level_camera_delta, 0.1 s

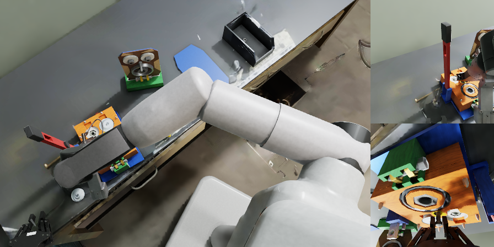R -261 880 248, -6 85 52, -100 -1 -10, 11. L -355 734 6, -16 50 85, 98 0 19, 18. Camera 965, 0 95 32, 100 0 0

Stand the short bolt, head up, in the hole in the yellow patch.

R500500501498500499489 L500500500500500500499
